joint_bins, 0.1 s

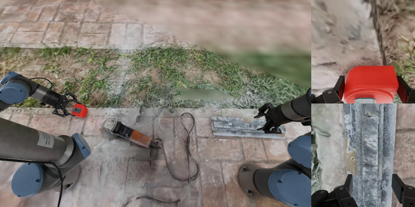R joints -67 -56 -145 -68 90 115, 263 -504 101, 0 0 -100, -100 3 0, 59. L joints -48 -96 -132 -73 72 -29, 341 494 23, -14 -56 -82, 97 -25 0, 74. Camera 72 11 744, 41 2 -91, 3 -100 -1

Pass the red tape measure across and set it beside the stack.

136 123 131 131 131 135 170 127 135 132 117 128 127 98
